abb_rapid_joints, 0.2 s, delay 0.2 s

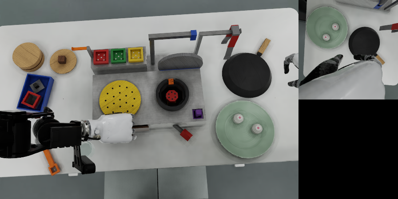R joints 43 -79 50 105 -88 36 -2, 393 -345 215, 6 18 -98, 98 15 9, 22, tips -1 126 192, 0 169 211, -15 120 159, -37 126 154, -58 132 150. L joints -99 30 51 -99 119 30 -2, 301 94 43, 7 -6 -100, -4 -100 6, 16, tips 6 110 200, 7 162 212, 18 115 159, 40 119 155, 62 123 151. Camera 150 -4 866, 30 1 -95, -5 -100 -3
T_ROB_R: MoveAbsJ [43.2,-78.7,50.2,105.1,-87.8,35.9,-2.2], vmax, fine, tool0;
T_ROB_R: g_MoveTo 22.1;
T_ROB_R: Set_thumb [-0.7,126.0,192.3];
T_ROB_R: Set_index [-0.2,169.1,211.0];
T_ROB_R: Set_middle [-15.4,120.4,159.3];
T_ROB_R: Set_ring [-37.0,126.1,154.3];
T_ROB_R: Set_little [-58.5,132.2,150.4];
T_ROB_L: MoveAbsJ [-98.9,29.8,50.6,-99.2,118.5,29.8,-1.7], vmax, fine, tool0;
T_ROB_L: g_MoveTo 16.3;
T_ROB_L: Set_thumb [6.1,109.9,199.6];
T_ROB_L: Set_index [7.3,161.5,212.5];
T_ROB_L: Set_middle [18.3,114.7,159.2];
T_ROB_L: Set_ring [40.5,119.3,155.2];
T_ROB_L: Set_little [62.3,123.1,151.0];

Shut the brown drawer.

T_ROB_R: g_MoveTo 25.9;
T_ROB_R: Set_thumb [-0.7,126.5,192.1];
T_ROB_R: Set_index [-0.3,168.5,210.9];
T_ROB_R: Set_little [-58.4,132.2,150.3];
T_ROB_L: MoveAbsJ [-97.0,31.0,48.1,-97.9,118.8,28.6,-3.6], vmax, fine, tool0;
T_ROB_L: g_MoveTo 34.0;
T_ROB_L: Set_thumb [5.7,105.1,199.8];
T_ROB_L: Set_index [7.1,166.4,212.8];
